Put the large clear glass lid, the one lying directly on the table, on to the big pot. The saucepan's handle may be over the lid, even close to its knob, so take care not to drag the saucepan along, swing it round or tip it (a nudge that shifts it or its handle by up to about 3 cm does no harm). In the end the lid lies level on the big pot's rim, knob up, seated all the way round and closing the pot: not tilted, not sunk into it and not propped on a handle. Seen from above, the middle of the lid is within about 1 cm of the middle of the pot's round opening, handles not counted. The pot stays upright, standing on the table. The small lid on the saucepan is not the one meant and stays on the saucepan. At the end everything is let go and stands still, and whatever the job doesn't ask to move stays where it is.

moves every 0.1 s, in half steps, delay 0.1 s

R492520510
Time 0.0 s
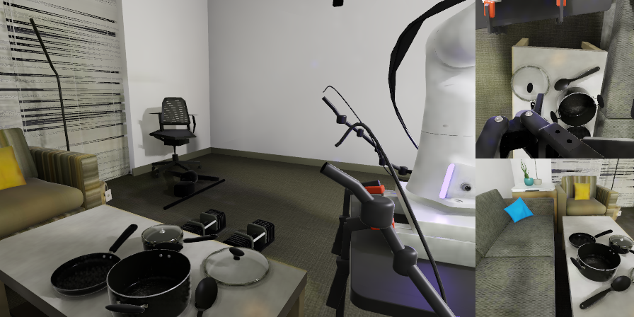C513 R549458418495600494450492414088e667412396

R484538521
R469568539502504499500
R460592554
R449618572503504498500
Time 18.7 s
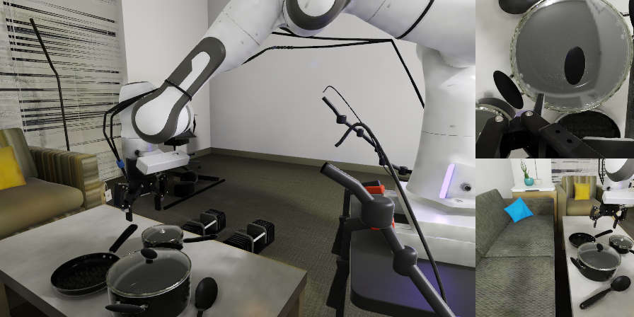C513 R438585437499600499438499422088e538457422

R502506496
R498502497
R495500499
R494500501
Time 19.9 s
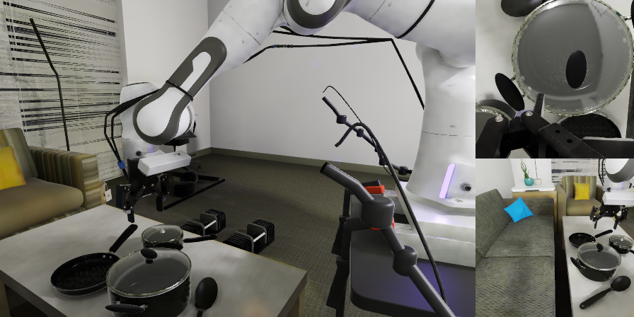C513 R438586437500600500438500421088e538457422

hold
hold
hold
hold
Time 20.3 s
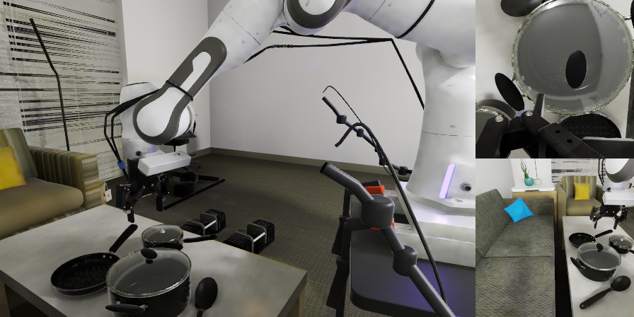C513 R438586437500600500438500421088e538457422

hold
hold
hold
hold
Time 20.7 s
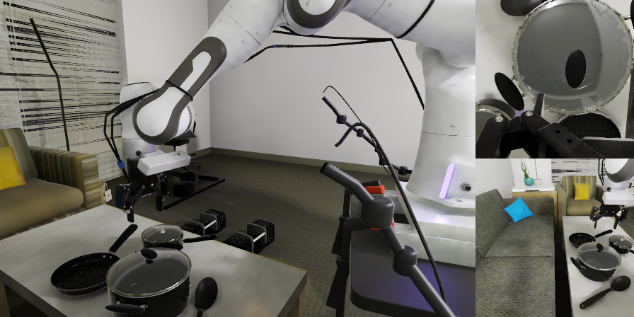C513 R438586437499600500438500421088e538457422

done
